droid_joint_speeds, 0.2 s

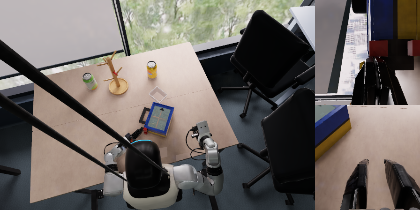R joints 7 -40 -46 -44 48 72 20, 245 -254 101, 82 18 -54, 21 -98 0, 20. L joints -8 13 8 -2 76 -59 -2, 277 28 66, 60 -80 -1, -1 1 -100, 0. Camera -87 -39 1041, 46 -3 -89, -11 -99 -2

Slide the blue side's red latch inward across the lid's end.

[0.00, 0.00, 0.00, 0.00, 0.00, 0.00, 0.00, 0.75, 0.00, 0.01, -0.02, 0.00, 0.00, 0.02, 0.01, 1.00]
